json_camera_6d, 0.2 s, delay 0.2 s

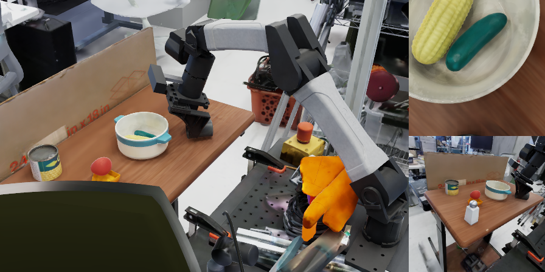R -26 -24 1223, -33 81 49, -23 -57 79, 61. Camera 687, 0 -83 -56
{"arm": {"position": [-0.026, -0.024, 1.223], "rotation": [-0.913, -0.150, -0.380, -0.234, -0.570, 0.787], "gripper": 0.061}}

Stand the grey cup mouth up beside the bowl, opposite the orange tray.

{"arm": {"position": [-0.012, -0.019, 1.220], "rotation": [-0.972, 0.061, -0.227, -0.222, -0.556, 0.801], "gripper": 0.060}}
